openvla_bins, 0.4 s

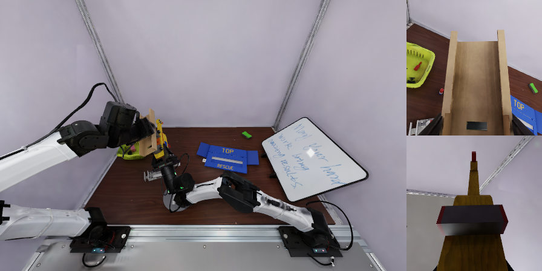R -190 58 611, -38 -90 21, -89 42 19, 44. L -239 -25 575, 10 -18 98, 89 -42 -17, 64. Camera 651, -1 -78 -63

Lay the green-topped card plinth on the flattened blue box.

128 128 128 128 128 128 0 128 129 129 128 128 128 62
